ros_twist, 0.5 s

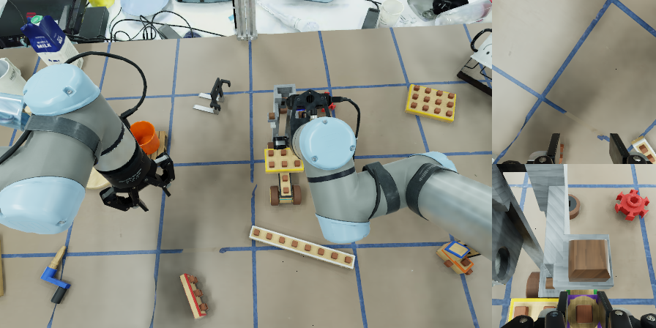R 543 -121 126, 49 1 -87, 1 -100 0, 31. L 385 192 201, -12 -8 -99, 58 -82 -1, 49. Camera 177 -20 802, 42 4 -91, -2 -100 -5

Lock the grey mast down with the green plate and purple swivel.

right_twist: {linear: {x: 0.000, y: 0.039, z: -0.001}, angular: {x: 0.00, y: -0.02, z: 0.00}}
right_gripper: {position: 0.000}
left_twist: {linear: {x: 0.000, y: 0.000, z: 0.000}, angular: {x: 0.00, y: 0.00, z: 0.00}}
left_gripper: {position: 0.049}
